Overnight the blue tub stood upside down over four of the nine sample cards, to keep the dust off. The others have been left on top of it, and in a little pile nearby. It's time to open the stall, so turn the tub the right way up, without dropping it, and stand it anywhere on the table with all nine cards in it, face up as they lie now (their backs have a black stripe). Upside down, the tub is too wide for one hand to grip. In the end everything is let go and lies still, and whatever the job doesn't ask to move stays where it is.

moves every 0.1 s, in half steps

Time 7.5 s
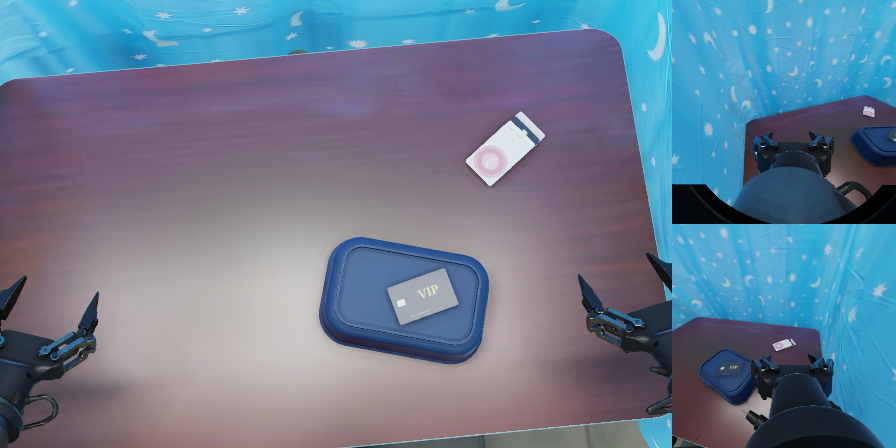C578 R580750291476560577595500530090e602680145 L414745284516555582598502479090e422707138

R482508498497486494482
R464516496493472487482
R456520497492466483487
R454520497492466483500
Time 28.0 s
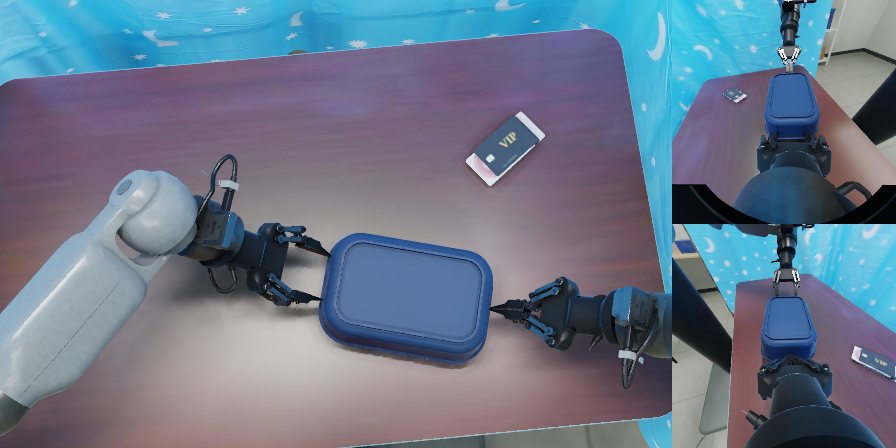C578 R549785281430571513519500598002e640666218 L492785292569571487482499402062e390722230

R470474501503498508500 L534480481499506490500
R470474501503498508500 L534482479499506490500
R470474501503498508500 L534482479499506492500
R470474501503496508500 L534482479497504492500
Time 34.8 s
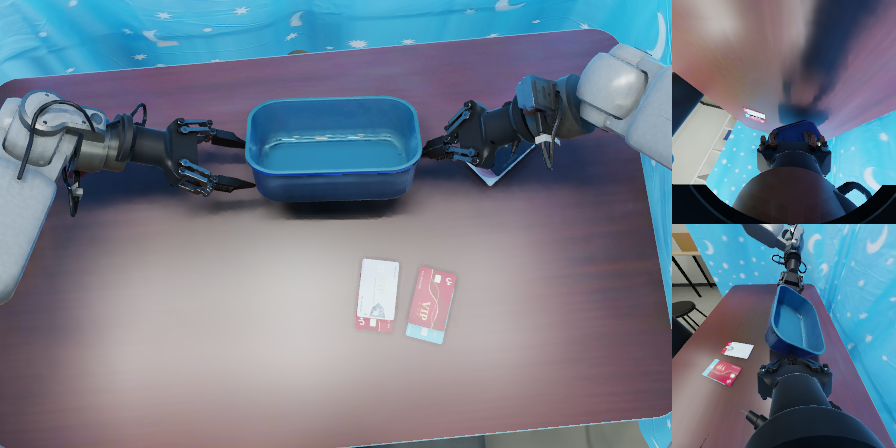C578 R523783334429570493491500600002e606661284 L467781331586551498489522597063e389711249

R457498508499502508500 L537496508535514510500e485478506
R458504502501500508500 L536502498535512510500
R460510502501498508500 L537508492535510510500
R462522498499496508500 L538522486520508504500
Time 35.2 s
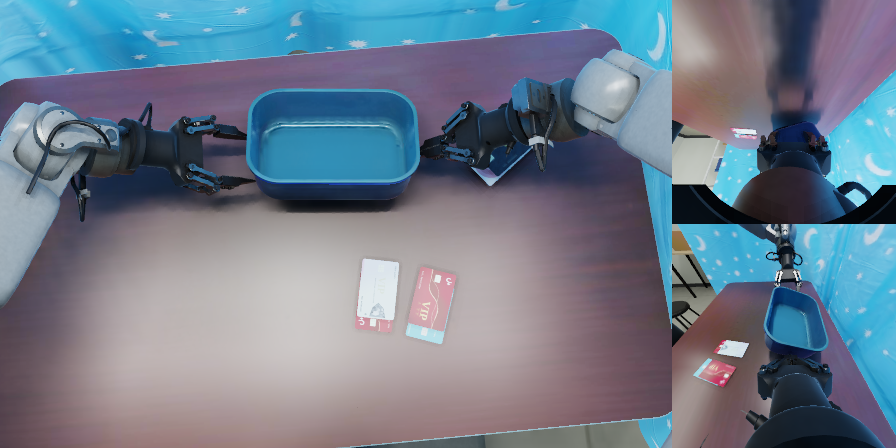C578 R523788336429570495493500600002e605664285 L466786334579561508491498600063e385708247

R464526498499498508500 L538526484504506496500
R464514498501498506500 L538518486499506494500e510498519
R476498501 L524506486499506494500e502488516
R484490502502498504500 L513496489500506496500
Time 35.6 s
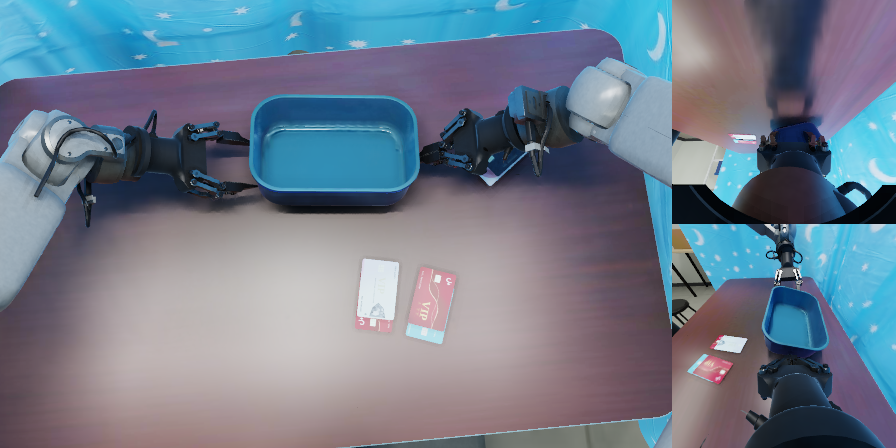C578 R523793335429570494492500600002e602668287 L466790333579561508492497600063e386707249

R492492503 L507498489
R496494504 L501500492500502500500
R500496504500500502500 L498500496
R504500500 L496500496e493486507
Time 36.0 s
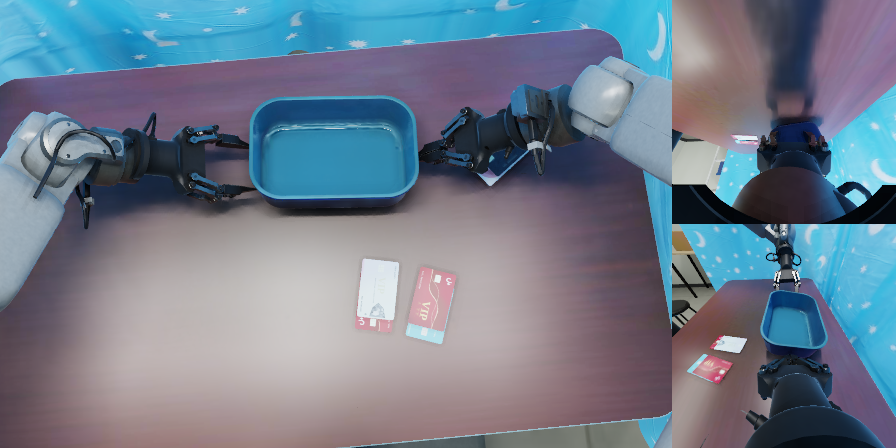C578 R523793336428569494492500600003e602669287 L466791332579561507493497600062e385706249

R508502501500502498500 L492502497e493484509
R508502501 L488502499
R512504499 L486504501498498502500
R514504499 L488502501
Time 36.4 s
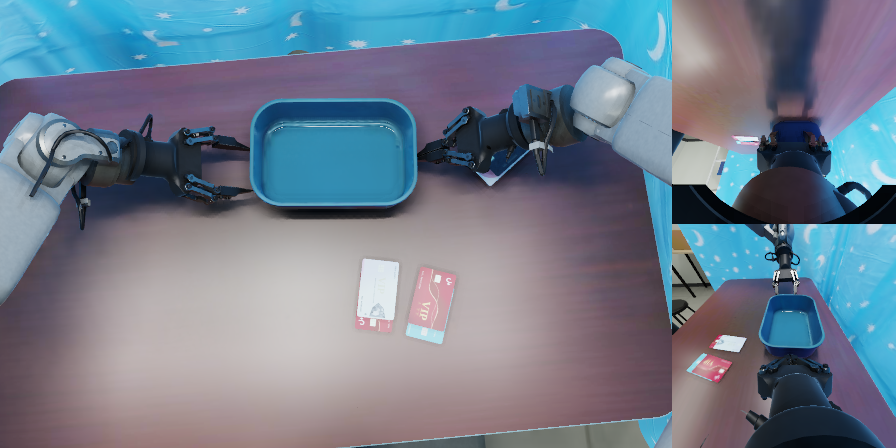C578 R524793336428570495493500600003e603669286 L464791332579561507493498600062e385705250

R510504499 L494500501
R506504497
R504502496
R504502496
R504502498
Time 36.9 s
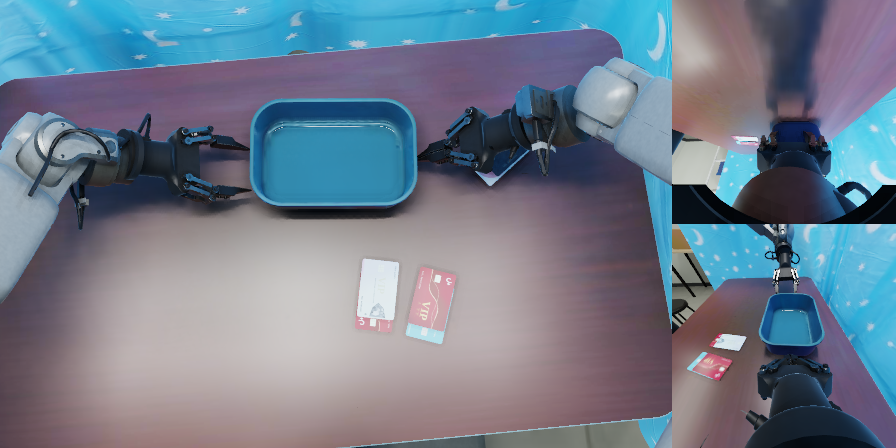C578 R525794336429570495493500600003e603669286 L464791332579561507493498600062e384704249

hold
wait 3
R526490501 L474490497
R550480503 L450480497
R553484512503494490540 L442462500500500500527
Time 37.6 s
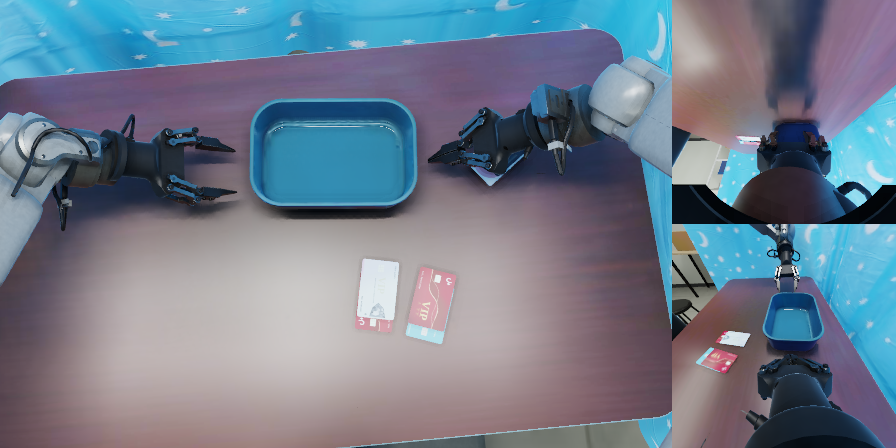C578 R531792336430571494492501600009e605667285 L457789331579561506493499600066e382702248

R541492514508486485540 L452446501500500500527
R521492514507482487540 L464446502500500500519
R521494512507482487540 L466444500498500500505
R523496512508482485533 L462442498
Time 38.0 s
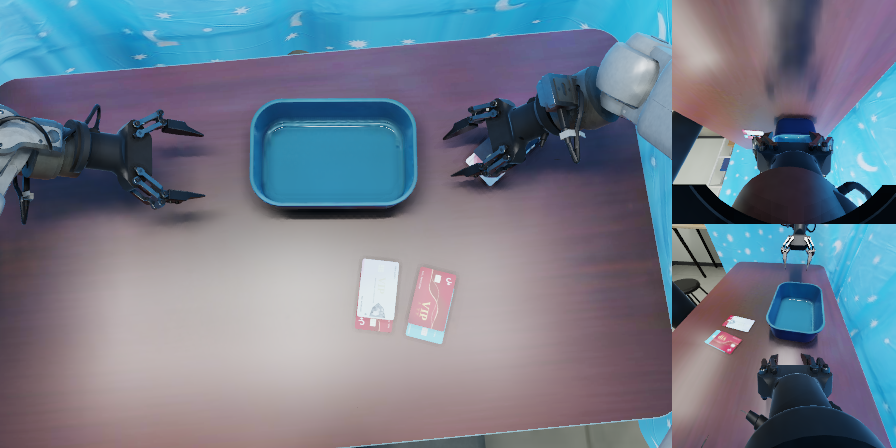C578 R538792337439578489480498598063e603664286 L449778330579562505493501600088e377697245

R521494510508484485520 L462446502
R523494512508480483507 L482470502
R529494511510474481500 L500490502
R533494515510472479500 L506498501
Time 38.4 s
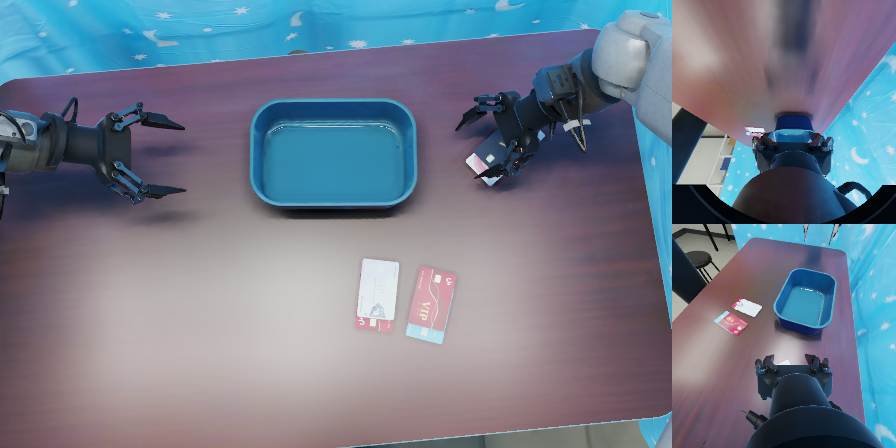C578 R545792338451586485464496593076e600659289 L444773331579562506493500600088e375694243

R535494516510474477500 L504498500
R533496515510474477500e483480508 L504498500
R531496515510474479500e485482508
R527498513510474481500
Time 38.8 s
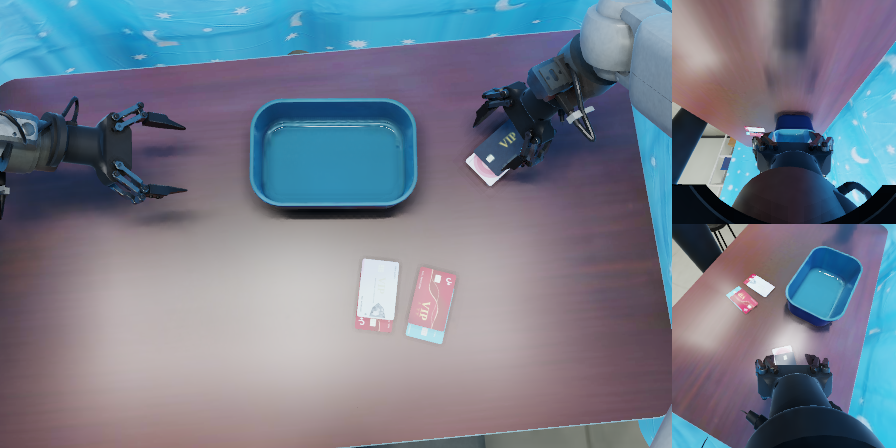C578 R553792341469594484447497585076e596656291 L445773331579562506493500600088e375694243

R525498511510476481500
R513498507505484486500
R507504507503490492500
R509510507503492494500
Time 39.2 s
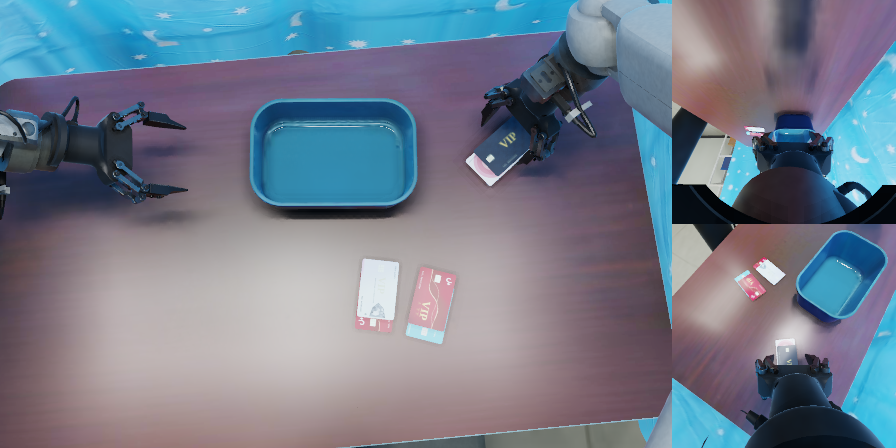C578 R557793342479597484438499578076e593653292 L445773331579561506493500600088e375694243

R510512505502494496500 Le499490506
R508510503502496496500 Le497490506
R506508503502496496500 L496502498
R506508503502496496500
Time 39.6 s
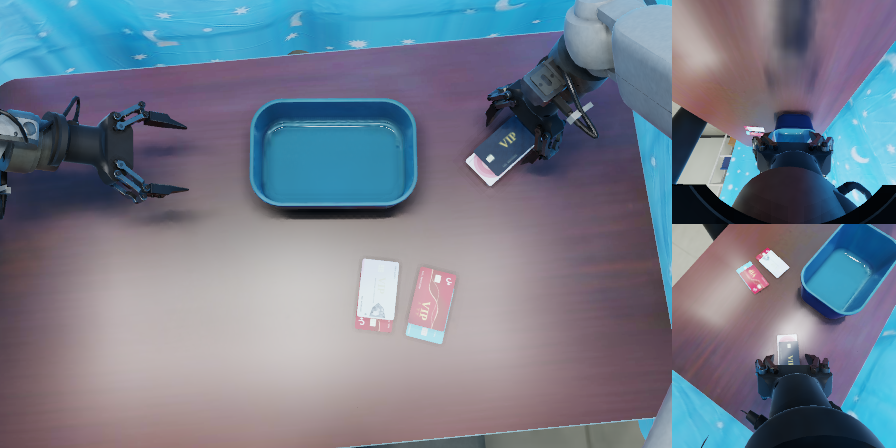C578 R559795343483597485435500576076e592654293 L445773331579561506493500600088e375693244

R504510502502496498500
R504508502500496498500
R502504500
hold
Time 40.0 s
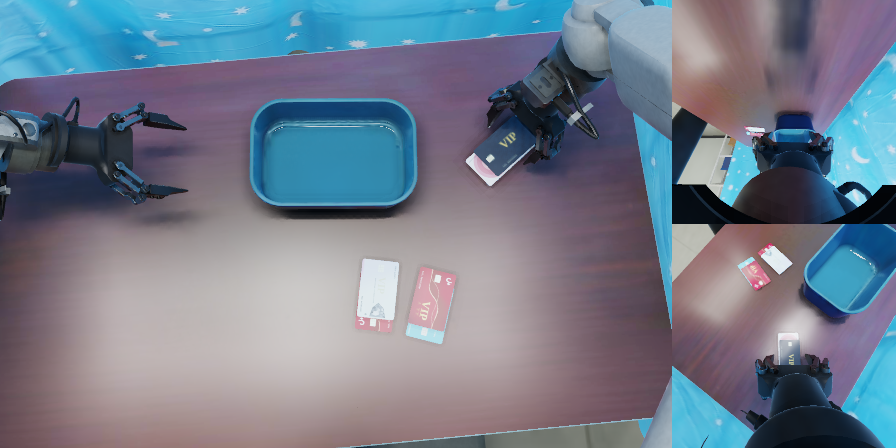C578 R560796343484598485434500575076e592655293 L445773331579561505493500600088e375693244

hold
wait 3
R498506502
R498510502
R500510500
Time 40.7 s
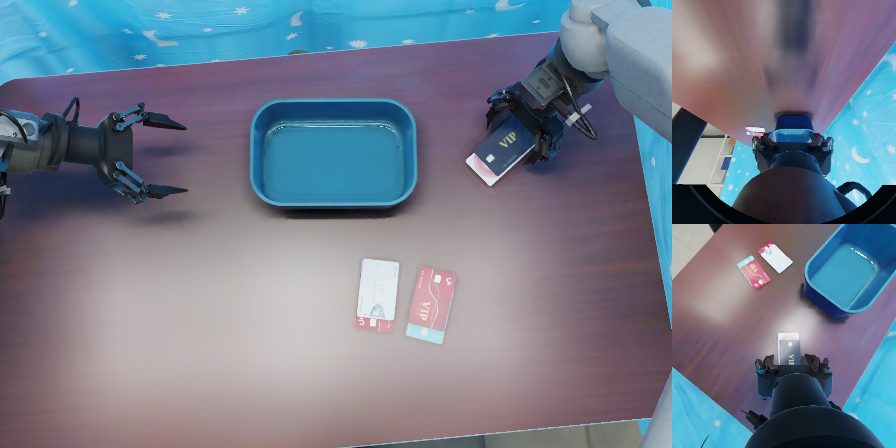C578 R560797343484598485434501575076e591655293 L445773331579561506493500600088e375693244

R500510500
R500510502
R498512502
R498512502
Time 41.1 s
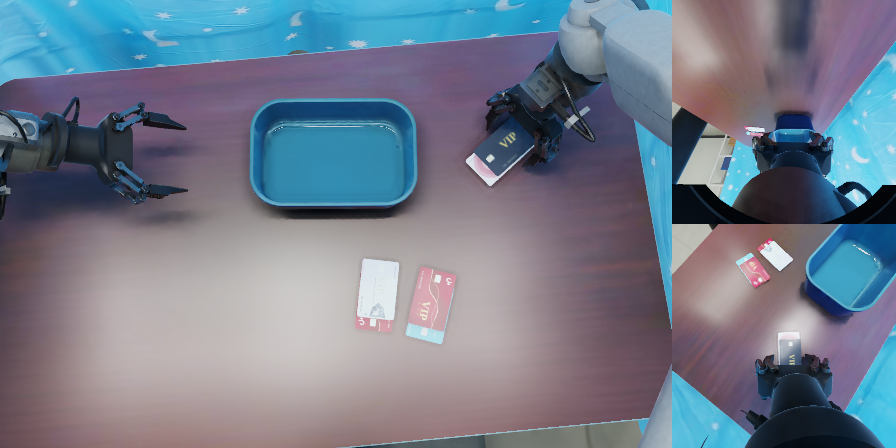C578 R560799343484598485434501575076e590657294 L445773331579561506493500600088e375693244

R498512502
R498512502
R498508502
R498506502
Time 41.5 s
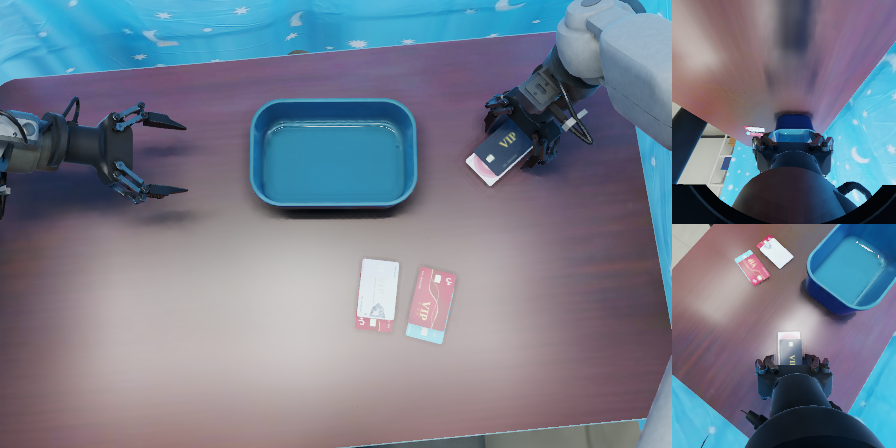C578 R560801343484598485434501575076e590659294 L445773331579561506493500600088e375693244

R498506502
R498506502
R498506502
R498506504
